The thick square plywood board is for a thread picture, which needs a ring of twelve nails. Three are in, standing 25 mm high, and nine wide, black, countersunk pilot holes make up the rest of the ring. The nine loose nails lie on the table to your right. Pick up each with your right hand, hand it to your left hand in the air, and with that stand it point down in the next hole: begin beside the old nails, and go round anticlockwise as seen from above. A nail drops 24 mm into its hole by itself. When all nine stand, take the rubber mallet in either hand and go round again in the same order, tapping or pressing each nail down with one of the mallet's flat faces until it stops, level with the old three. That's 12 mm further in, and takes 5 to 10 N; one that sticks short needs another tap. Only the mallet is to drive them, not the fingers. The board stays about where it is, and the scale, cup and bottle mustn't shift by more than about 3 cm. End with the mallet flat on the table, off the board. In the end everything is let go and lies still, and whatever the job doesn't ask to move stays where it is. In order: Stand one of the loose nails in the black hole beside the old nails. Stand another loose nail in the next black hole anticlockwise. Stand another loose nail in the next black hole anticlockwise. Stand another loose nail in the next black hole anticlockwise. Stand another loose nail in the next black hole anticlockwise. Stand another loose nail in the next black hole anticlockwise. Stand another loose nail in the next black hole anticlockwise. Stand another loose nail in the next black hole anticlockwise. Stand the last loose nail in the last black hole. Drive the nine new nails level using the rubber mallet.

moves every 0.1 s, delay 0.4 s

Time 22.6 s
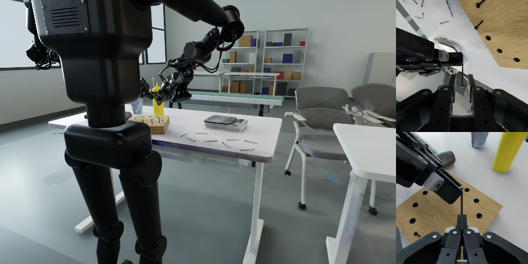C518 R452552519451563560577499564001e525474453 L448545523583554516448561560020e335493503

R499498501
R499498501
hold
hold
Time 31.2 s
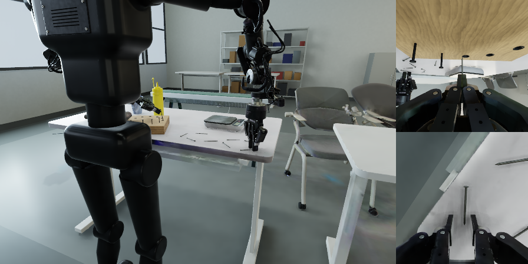C518 R552584451500600500475500597026e537462433 L454564522583556509489500599001e348495510

L500500500
hold
hold
hold
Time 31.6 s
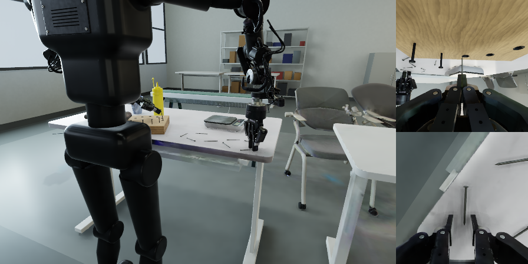C518 R552584451500600500475500597026e537462433 L454564522583555509489500599001e348495510

hold
L499499501
L499497501
L498498501
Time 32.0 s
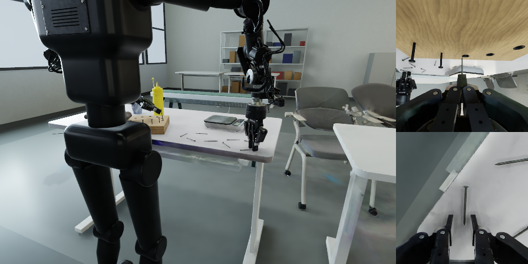C518 R552584451500600500475500597026e537462433 L454564522583555509489500599001e348495510

L498498502
L500499502
L501500502
L501501501
L501502501
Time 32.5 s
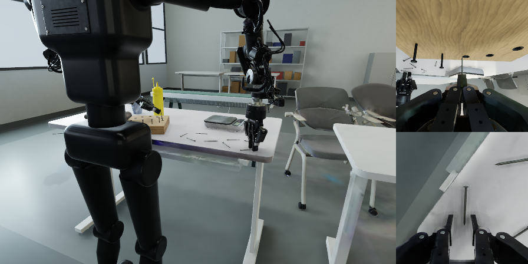C518 R552584451500600500475500597026e537462433 L453564522582556509489500599001e348495511

L501502500
L501503500
L501502499
L501501498
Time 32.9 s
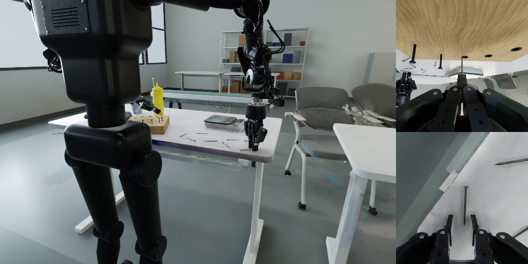C518 R552584451500600500475500597026e537462433 L453564523582556509489500599001e348495511

L501500498
L501500498
L501500498
L501500498
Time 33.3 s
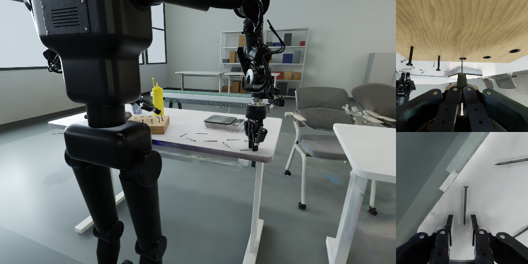C518 R552584451500600500475500597026e537462433 L453565523582556510489500599001e348495510

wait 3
R500501500 L500500499500500499520
L500500500500500499520
R500502501 L500499503500500499514
R500502502 L501497504
R499502501 L501497503
L501498503
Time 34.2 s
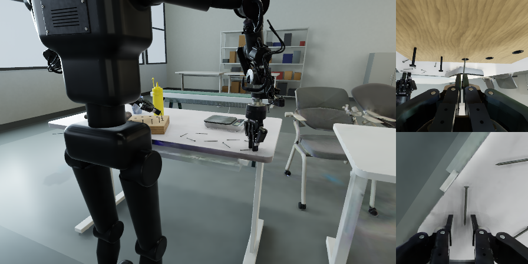C518 R552584451500600500475500597026e537462433 L453565522583556509489500599011e348495510

L501498503
L500498503
L500499502
hold
